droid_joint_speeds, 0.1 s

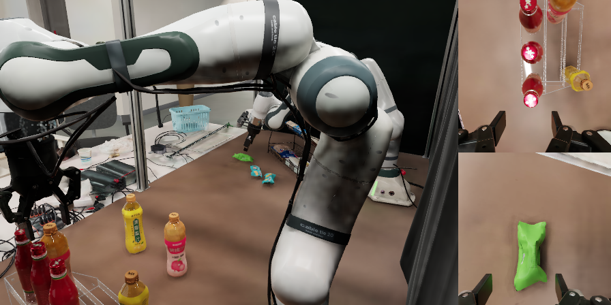R joints 5 30 -7 -112 -20 162 6, 708 -545 102, 35 -16 -92, 15 -96 22, 76. L joints 14 -15 16 -114 5 99 38, 395 792 413, -3 0 -100, -16 -99 0, 60. Camera -169 1082 762, 49 -80 -35, -85 -53 0

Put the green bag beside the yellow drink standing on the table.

[0.01, 0.05, -0.03, -0.01, -0.03, 0.13, 0.01, 0.14, 0.00, 0.00, -0.01, 0.02, 0.02, -0.09, 0.00, 0.32]
